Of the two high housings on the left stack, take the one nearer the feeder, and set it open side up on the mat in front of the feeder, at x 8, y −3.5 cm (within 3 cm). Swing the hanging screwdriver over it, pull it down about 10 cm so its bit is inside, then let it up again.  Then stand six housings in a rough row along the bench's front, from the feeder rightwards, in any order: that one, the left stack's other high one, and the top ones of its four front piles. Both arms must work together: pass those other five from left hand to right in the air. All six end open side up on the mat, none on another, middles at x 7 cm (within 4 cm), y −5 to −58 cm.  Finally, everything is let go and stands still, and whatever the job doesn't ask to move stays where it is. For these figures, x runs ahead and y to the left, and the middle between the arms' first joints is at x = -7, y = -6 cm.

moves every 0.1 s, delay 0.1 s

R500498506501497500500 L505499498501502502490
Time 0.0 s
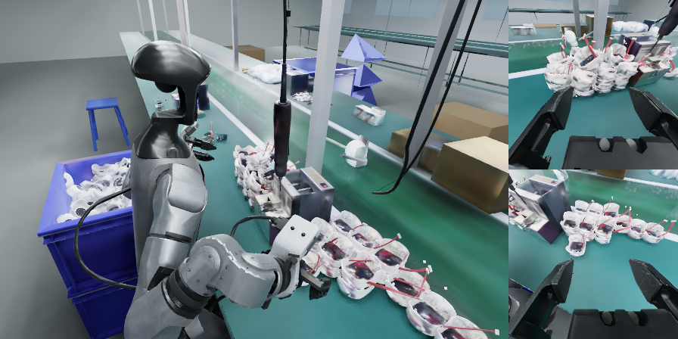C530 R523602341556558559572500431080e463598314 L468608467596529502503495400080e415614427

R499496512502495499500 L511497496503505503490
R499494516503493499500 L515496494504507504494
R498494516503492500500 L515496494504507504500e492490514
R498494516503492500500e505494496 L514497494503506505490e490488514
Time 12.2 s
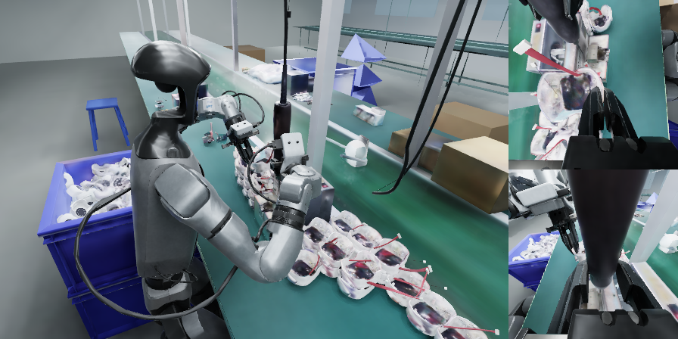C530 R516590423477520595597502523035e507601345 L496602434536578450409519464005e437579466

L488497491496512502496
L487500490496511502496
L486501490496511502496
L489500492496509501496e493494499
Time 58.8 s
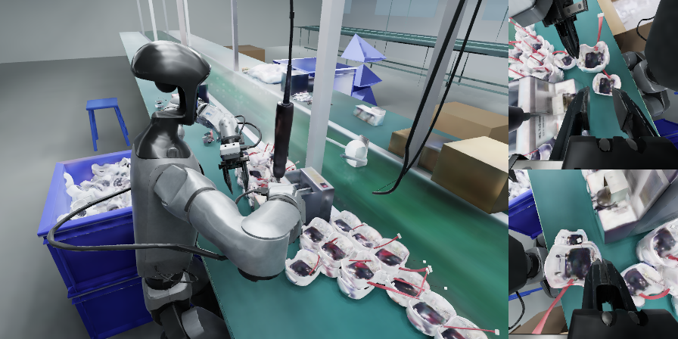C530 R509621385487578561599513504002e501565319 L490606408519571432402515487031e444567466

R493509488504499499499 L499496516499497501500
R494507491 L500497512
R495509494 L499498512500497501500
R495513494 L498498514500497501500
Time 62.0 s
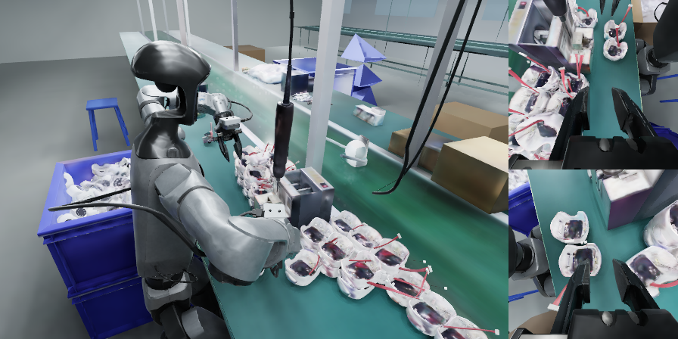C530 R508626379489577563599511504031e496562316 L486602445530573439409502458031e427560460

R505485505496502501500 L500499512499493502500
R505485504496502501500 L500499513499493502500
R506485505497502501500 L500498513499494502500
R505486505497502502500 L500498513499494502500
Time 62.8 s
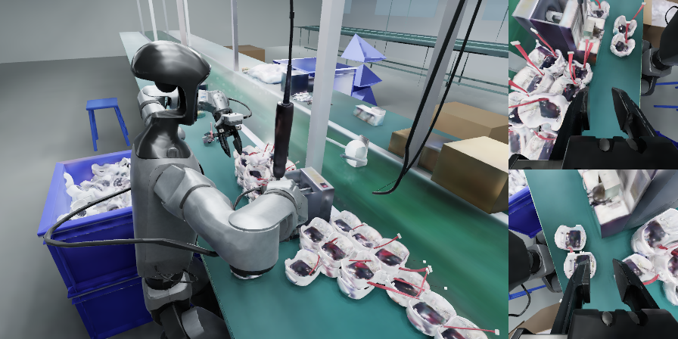C530 R511616383489582557599513501031e499561319 L486603452533575443416496446031e427560461

R508485505496503501500e511507507 L502498511499493502500
R510483506497503500500 L502498511499493502500
R510484504497503499500 L502497510499493501500
R509484505498503500500 L503498511499492502500
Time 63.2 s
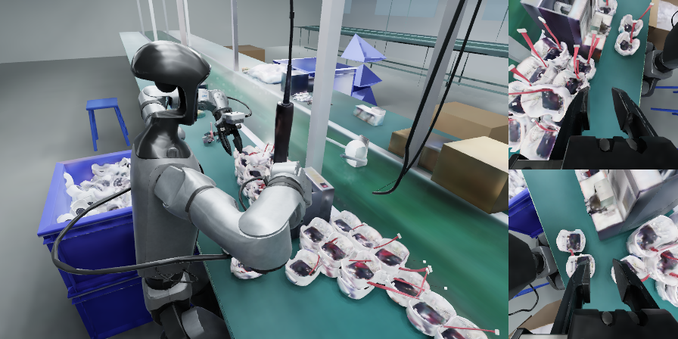C530 R513611385489584553599514498031e503563322 L486603456535576445420494440031e428560461

R508485505497503501500 L504498513498490503500
R509484506497503501500 L504498515498489503500
R508484505497503501500 L504498515499489503500
R506490502498503501500 L503497510500492502500
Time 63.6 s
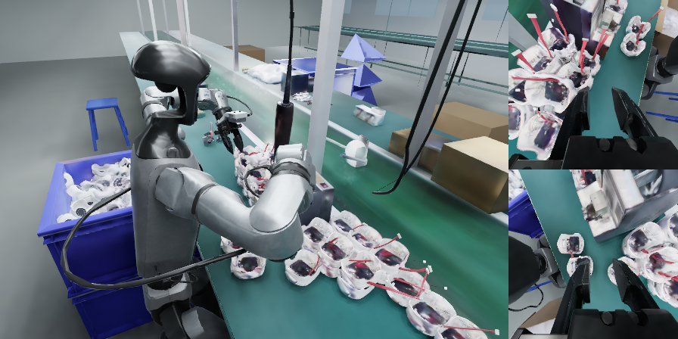C530 R515606387490586550599514496031e506562325 L487604460537577448428489432031e429561461

R504495501 L503497511500492502500
R502497501 L504498513500490503500
R502497502 L505498515499489503500
R502496502 L504498514499489503500
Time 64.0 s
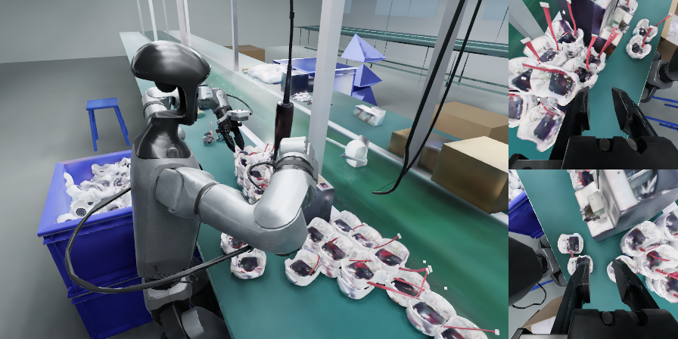C530 R516605386489587548599515495031e508562326 L488604463539578451435485425031e430561462

R503497502 L502498510500493501500
R502497502 L502498509500493501500
R501498501 L503498510500493502500
R501498501 L504498511500492502500
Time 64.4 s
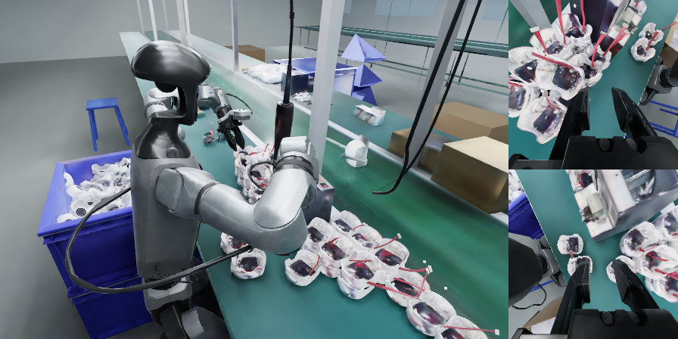C530 R516605387490587549599515494031e508562326 L489604466540579453442482421031e431562463

L504498510501492502500
L503497509500493502500
L503497509500493501500
L502497507500495500500
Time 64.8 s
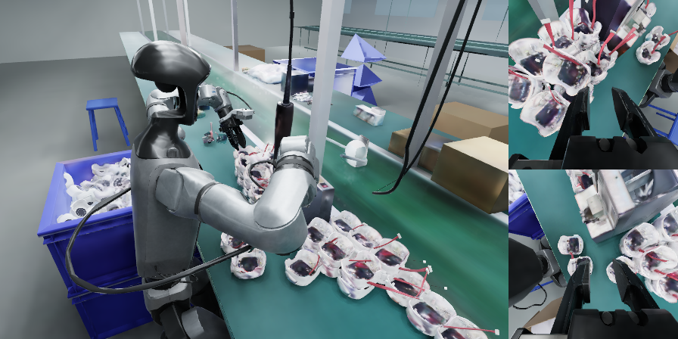C530 R516605387490586549599515494031e508562326 L490605468541580456449480416031e432563463

L502497506500495500500
L503497506500495500500
Re498495499 L503497507500495501500
Re498495499 L503498508501495501500
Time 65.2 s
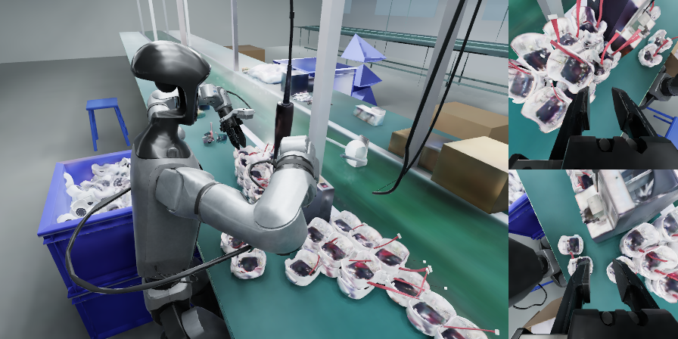C530 R516604387490586550599515495031e507562326 L490605470541581458453479414031e433563464

L503497508500495501500
R498503499 L502497508500494501500
L502497507500494501500
L502497505500496500500
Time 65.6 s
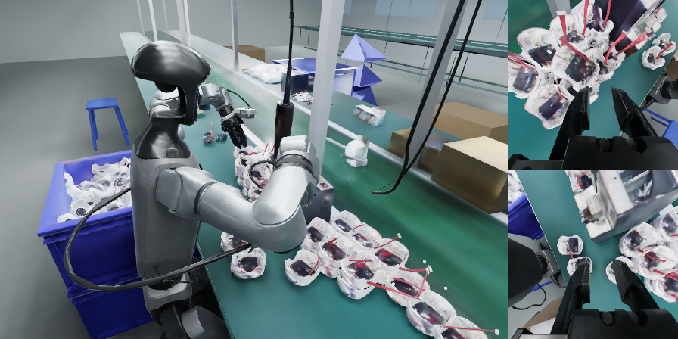C530 R516605387490586550599515494031e507561326 L491605472541582460458478412031e435564464

L502497505501496500500
L503497506501496500500
L503497506500496500500
L502497505500497499500
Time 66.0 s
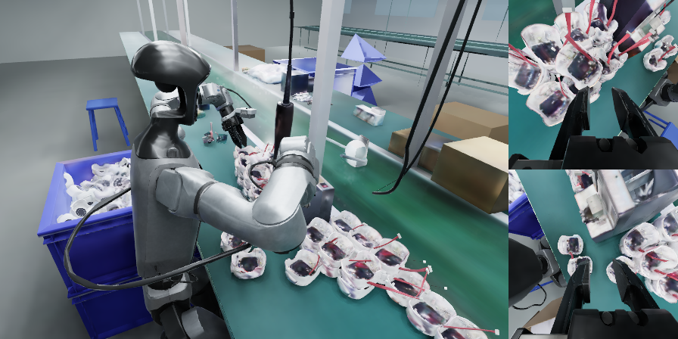C530 R516605387490586549599515494031e507561326 L492606473542582462462477410031e435564464

L501497503
L501497502
L500497502
L500497502
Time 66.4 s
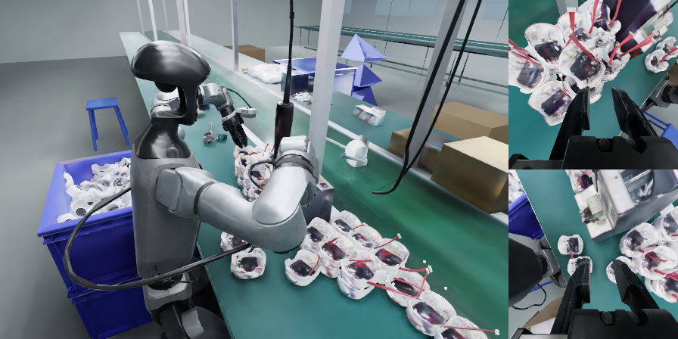C530 R516605387490586549599515494031e507561326 L492605473542583462463478410031e436564465

L500497501
L500498501
hold
hold
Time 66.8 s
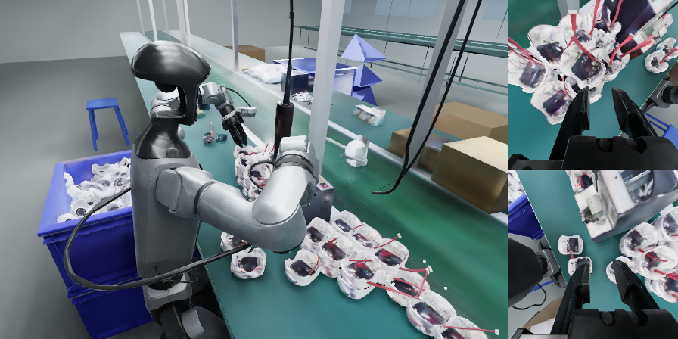C530 R516605387490586549599515494031e507561326 L492605474543582463463478410031e435564464

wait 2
L504502496499498498500
L508505492497497496500
L511506488496496495500
L512506487495497494500
L510506489496497495500
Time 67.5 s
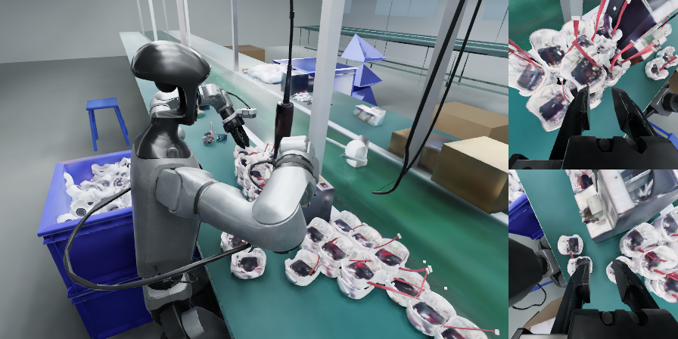C530 R516605387490586549599515494031e507561326 L495607471550578462467477409031e435564464

L509507490496497496500
L510508489496497496500
L508507490497498497500
L508509491
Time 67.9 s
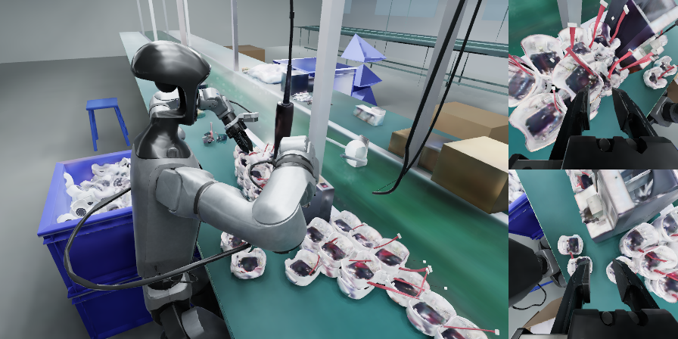C530 R516605387490586549599515494031e507561326 L498609468555574461469475408031e434565464

L508511491
L507512492
L506510492
L504506495
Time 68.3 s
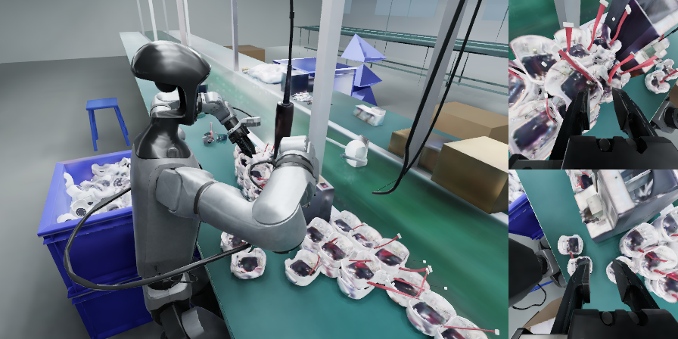C530 R516605387490586549599515494031e507561326 L500612466556574461469475408031e435565465

L502504496
L500502497499501500469
L500502497499501500469
L500502497499501500483
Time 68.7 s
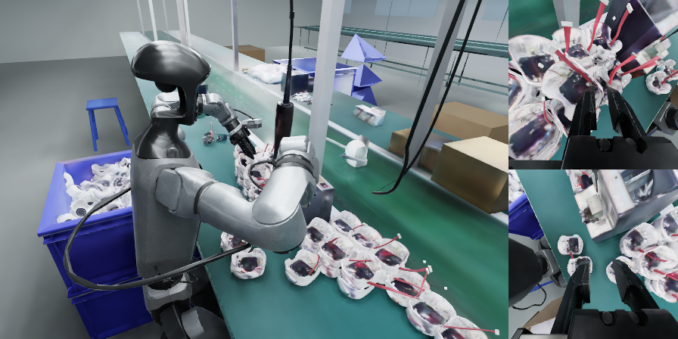C530 R516605387490586549599515494031e507561326 L501612466556573461469475408006e436566465

L500502498500500500495
L500501498500500500495
L500501499500500501495
hold
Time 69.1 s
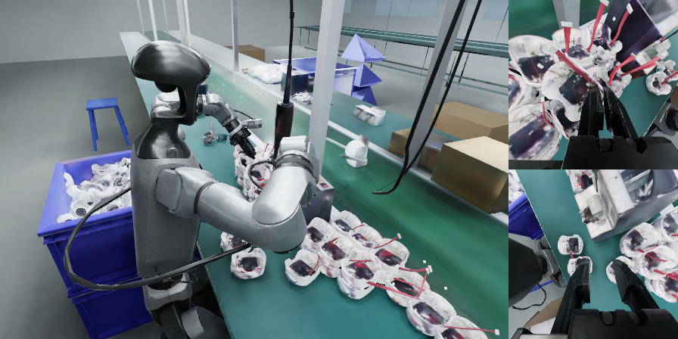C530 R516605387490586549599515494031e507561326 L501613466556573461469475408005e436566465

hold
hold
hold
L503489497
L507478495
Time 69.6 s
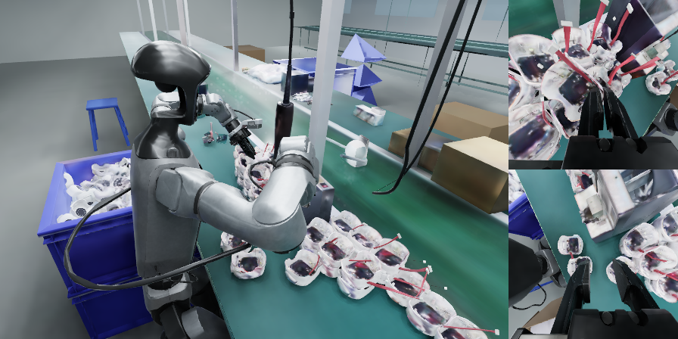C530 R516605387490586549599515494031e507561326 L501612465555574461470473408005e436565465

L506464494
L503458494
L494460488501502499495
L488465483502504499495
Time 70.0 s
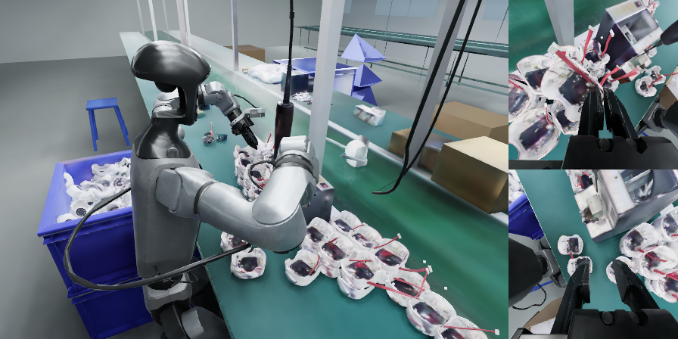C530 R516605387490586549599515494031e507561326 L502598462555573460468474409005e436564465

L486479482504511498495
L489489484506517497495
L491497488507518496495
L491499488506516496495
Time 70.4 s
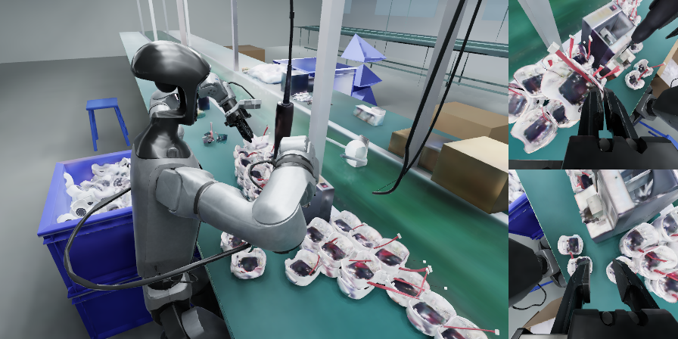C530 R516605387490586549599515494031e507561326 L498593456550574454452479415005e434562463

L490500488505515496495
L493501492504510498495
L493501492504510497495
L492501490504510497495
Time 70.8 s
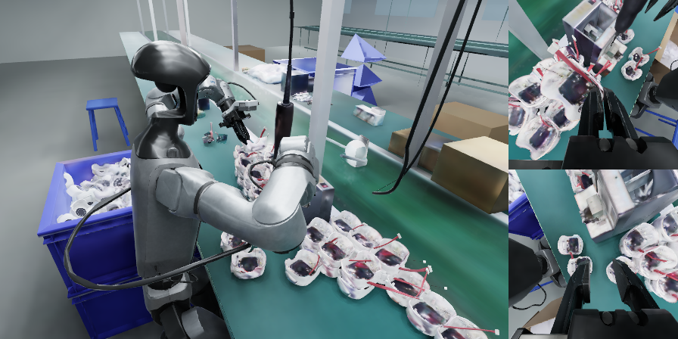C530 R516605387490586549599515494031e507561326 L495593452545574451440484421005e431561462

L490501488505513497495
L493501491503510498495
L493501491504510498495
L491501490504510498495
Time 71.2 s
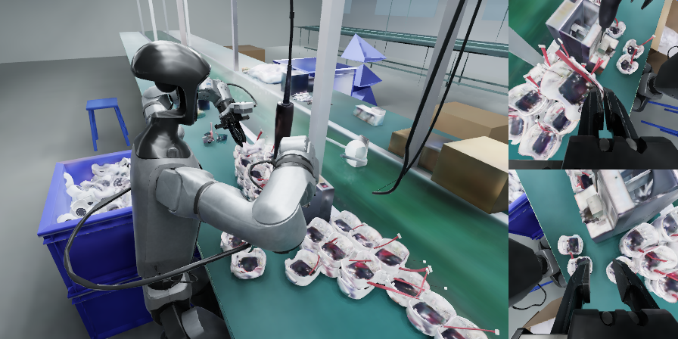C530 R516605387490586549599515494031e507561326 L492593448541575448430489430005e429560461

L489501488505512497495
L492501492503510498495
L493502491503510498495
L492502490503511498495
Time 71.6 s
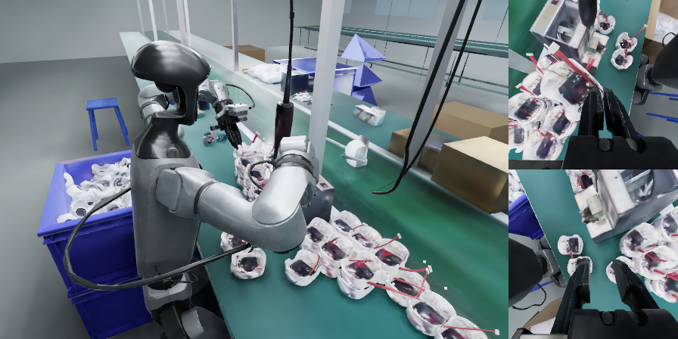C530 R516605387490586549599515494031e507561326 L488594444535577446420495440005e426560460

L490502488504513497496
L493502492503509498496
L494503491504510498496
L494503489504511497496
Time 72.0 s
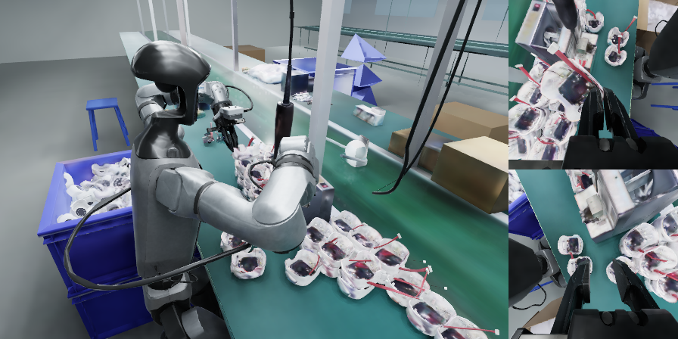C530 R516605387490586549599515494031e507561326 L486594440530578445414498450005e425559459

L492504487505513497496
L495503491503509498496
L497504491502506499496
L499506489501503499496
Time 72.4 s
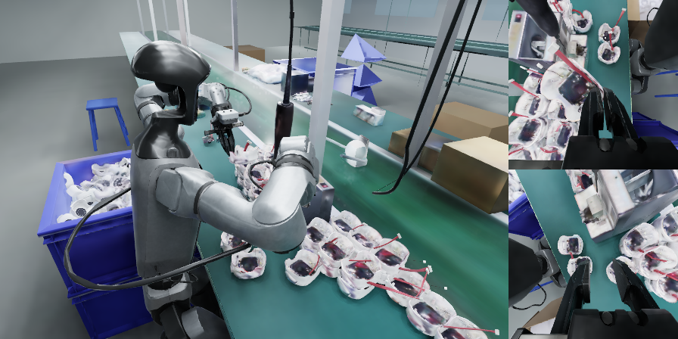C530 R516605387490586549599515494031e507561326 L483595436525579445408502461005e425559459

L500508486501503499496
L500508486501503499496
L500508485500503499496
L500508484500504499496
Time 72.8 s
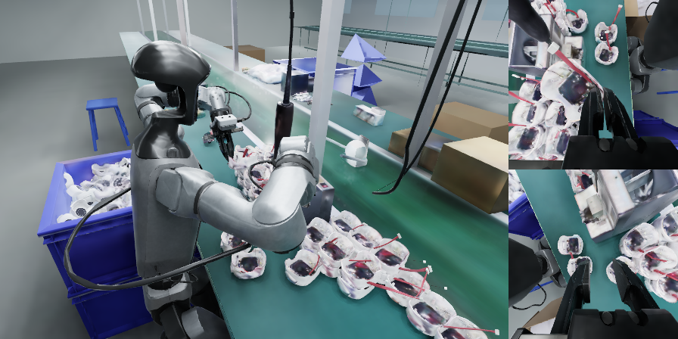C530 R516605387490586549599515494031e507561326 L483598432524580446406504465005e425559459

L501506487
L502507488
L503508488500501500496
L503509486500502500496
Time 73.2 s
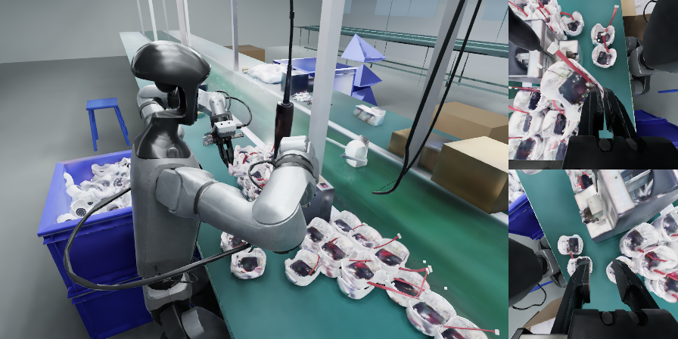C530 R516605387490586549599515494031e507561326 L483601427522581445405505468005e427560460

L503509486500502499496
L503509486
L503509486500501500496
L503509486500502500496
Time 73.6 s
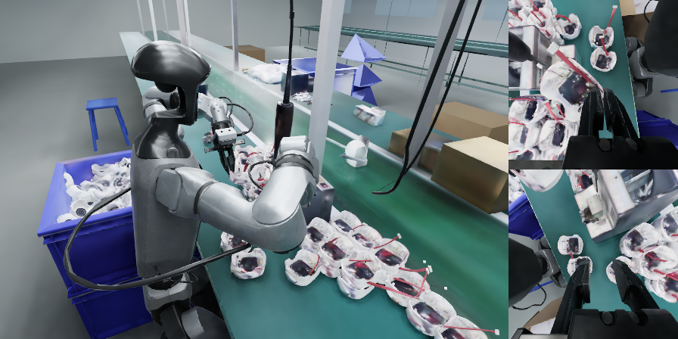C530 R516605387490586549599515494031e507561326 L484604422522581445404506471005e431561462

L503508490
L503508490500501500496
L503508488
L503509486500501500496
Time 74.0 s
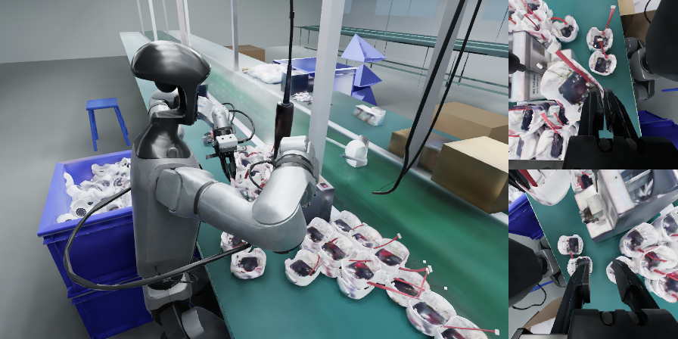C530 R516605387490586549599515494031e507561326 L485607418520581445404506474005e436563464

L503509487501501500496
L503509487501502500496
L503509487
L503510487501501500496
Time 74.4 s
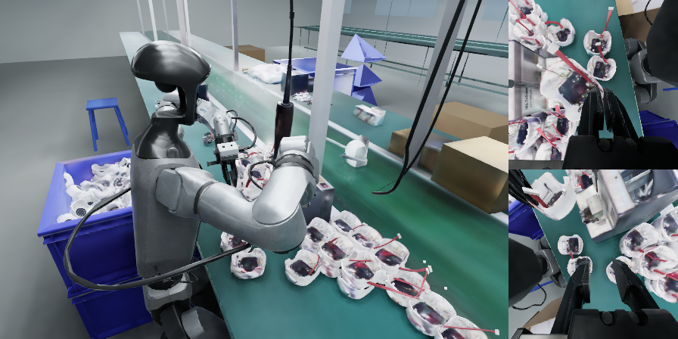C530 R516605387490586549599515494031e507561326 L486609412519581445403508477005e443566466

L502509490e518512502
L503508490e520512501
L506505489500500499496
L508504487
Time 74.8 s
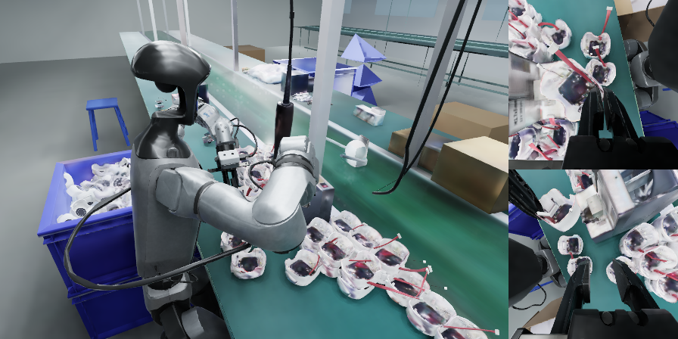C530 R516605387490586549599515494031e507561326 L487612408518582445403507479005e451569466

L507505487501501499496
L507506487
L507506488
L507507489501499501496
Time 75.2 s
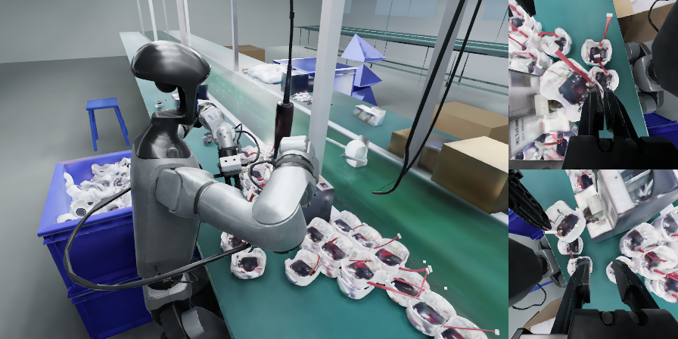C530 R516605387490586549599515494031e507561326 L489614402518582445402509482005e459571464

L507506491
L507504492
L507503492500500500496
L506503492
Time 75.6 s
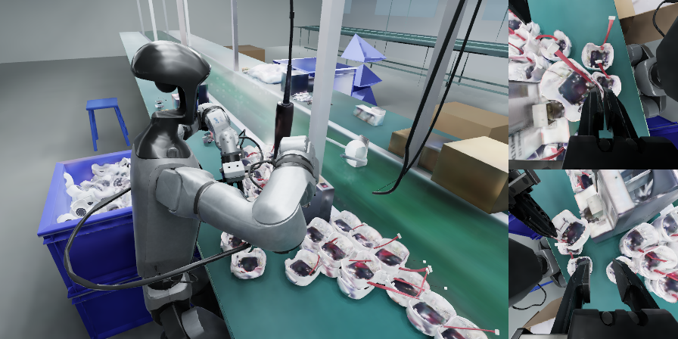C530 R516605387490586549599515494031e507561326 L491615399517582445402509482005e466573462

L506502493
L507502494
L506501493
L505502494501500500496
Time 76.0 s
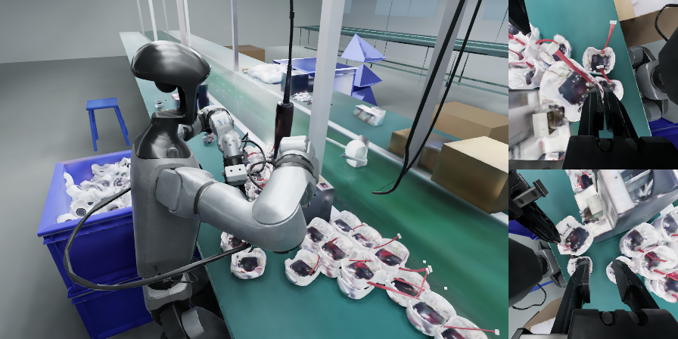C530 R516605387490586549599515494031e507561326 L492616396517582445402509483005e469574460

L504501495
L504501496
L504501496
L504501496
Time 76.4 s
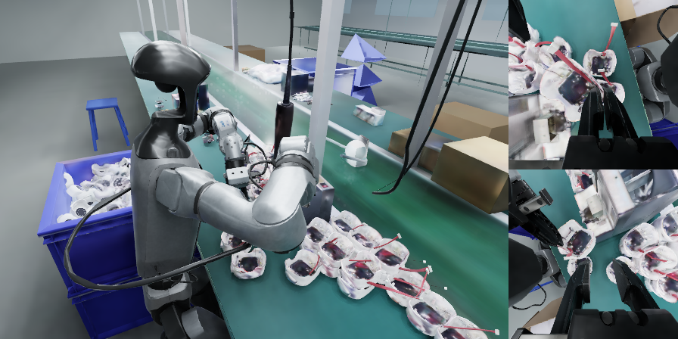C530 R516605387490586549599515494031e507561326 L493616394516582446402509484005e472574459

L504501496
L504501496
L504501495
L505501495
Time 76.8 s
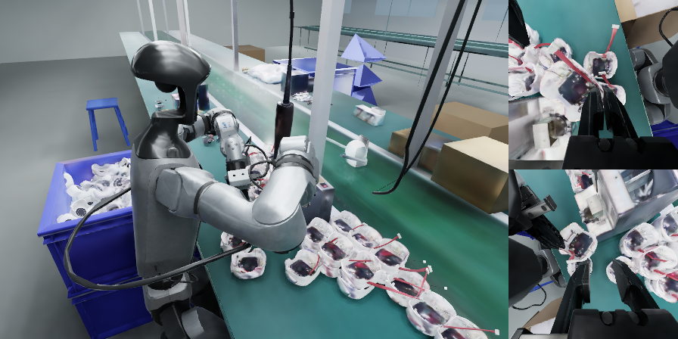C530 R516605387490586549599515494031e507561326 L494617393516582446402509484005e474575457

L505500496500501499496
L505500496
L505500495
L504500496
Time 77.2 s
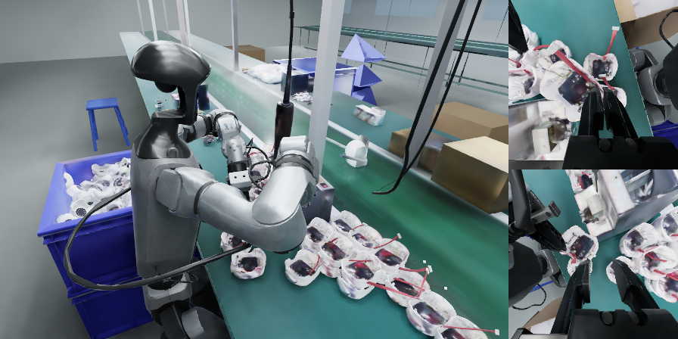C530 R516605387490586549599515494031e507561326 L494617391515582445401508485005e475575456

L504500498
L502500500
L502499500
L502499500
L502499500
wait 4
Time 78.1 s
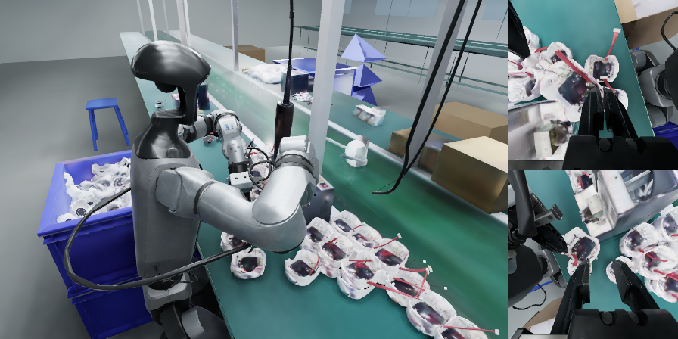C530 R516605387490586549599515494031e507561326 L495617391516582445402509485005e476575456

hold
R499505504
R498509507501500500500
R497508506
R497509505
R497509506501500501500
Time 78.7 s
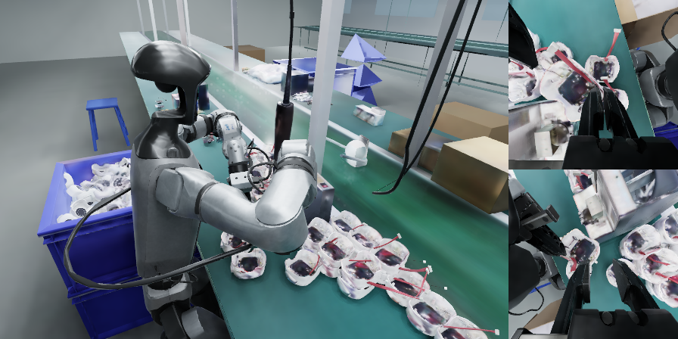C530 R516607389491586550599514494031e508562327 L495617391516582445402509485005e476575456

R496511507
R497508505
R496508505
R497508504501500500500
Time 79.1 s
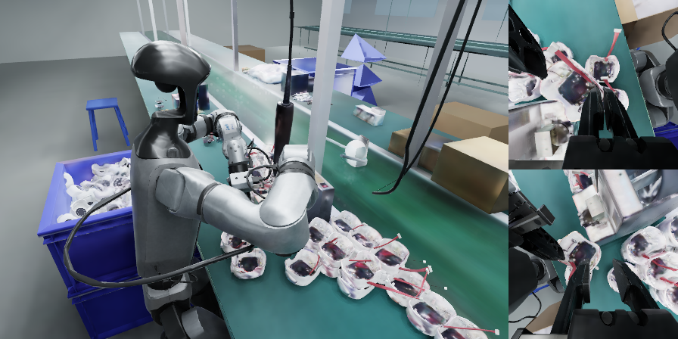C530 R516610391491586551599514494031e509564328 L495617391516582446402509485005e476575456

R496508505
R497507504
R497506504
R497506503
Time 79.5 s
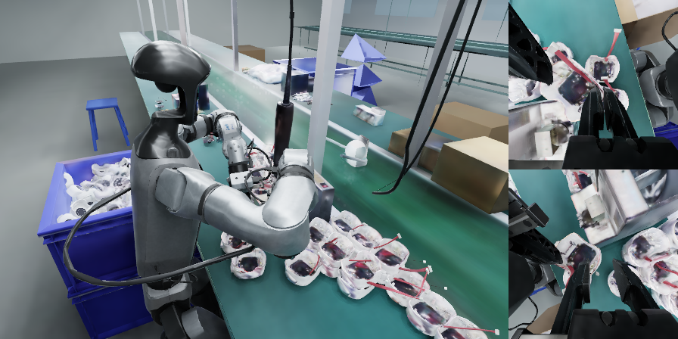C530 R515612392492585552599513494031e510565329 L495617391516582446402509485005e476575456

R497506503
R497506502
R498506502
R499505502
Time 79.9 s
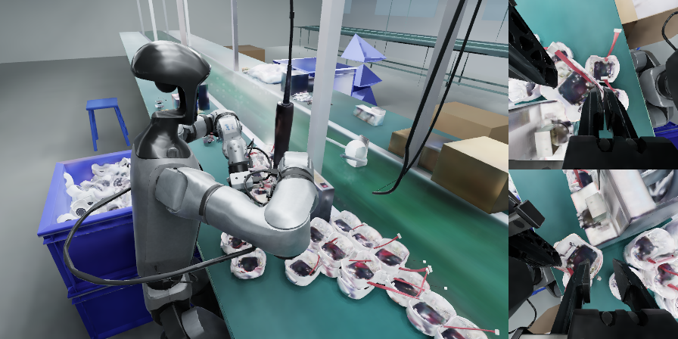C530 R515614393491585552599514494031e511566329 L495617391516582446402509485005e476575456

R498505502
R499506502
R499506502e501509501
R499505502
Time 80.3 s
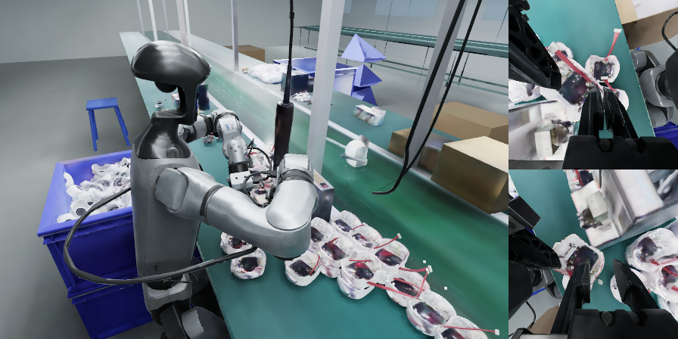C530 R514616394490585552599515494031e511568330 L495617391516582446402509485005e476575456

R501504501
R501503502
R500504502
R500503502
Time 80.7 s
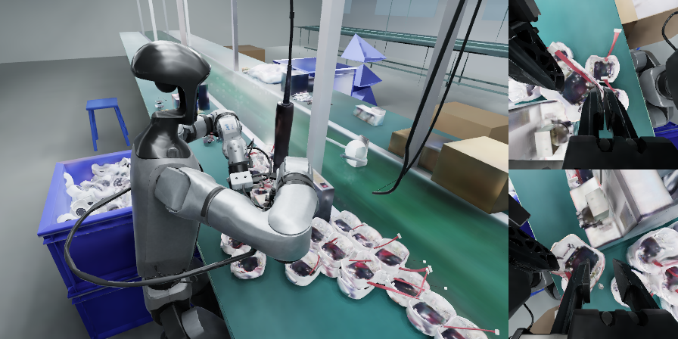C530 R514617394490585552599515494031e511570330 L495617391516582446402509485005e476575456

R500502500
R500502500501500501468
R499501500501500501468
R501501499500500500483
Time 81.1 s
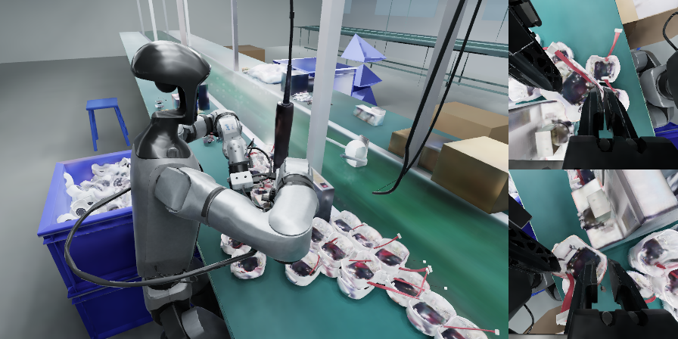C530 R514617396491584554599515494010e512570330 L496616389517580443402510484005e476575456

R499502497498500500491 L498504504503500502496
R499502496498500500491 L498504504503500502496
R499501497499500501491 L498504504503499502496
R499501497 L498504504
